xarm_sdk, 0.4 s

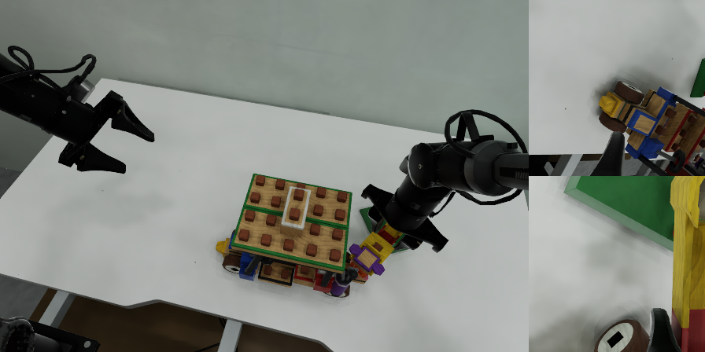R 313 -190 100, 0 0 -100, -56 -83 0, 41. L 312 262 225, 19 -62 -76, 47 -63 62, 73. Camera 21 -22 643, 56 12 -82, 21 -98 0
right.set_servo_cartesian([312.5, -189.9, 100.2, -179.9, 0.1, -34.0])
right.set_gripper_position(350)
left.set_servo_cartesian([312.1, 261.9, 225.3, 140.9, 9.6, 28.8])
left.set_gripper_position(622)

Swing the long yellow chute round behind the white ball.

right.set_gripper_position(274)
left.set_servo_cartesian([312.0, 262.1, 225.3, 140.9, 9.6, 28.8])
left.set_gripper_position(624)
